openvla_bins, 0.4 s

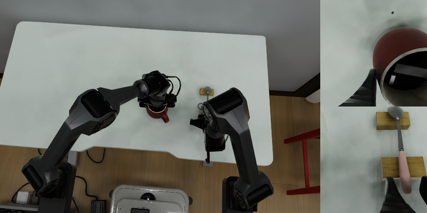R 189 37 1144, 4 -37 93, 99 11 0, 35. L -12 -8 1124, -1 30 96, 100 1 1, 82. Camera 1151, 1 -30 -95

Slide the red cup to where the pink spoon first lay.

143 115 62 113 129 126 91 90 99 125 128 139 170 105
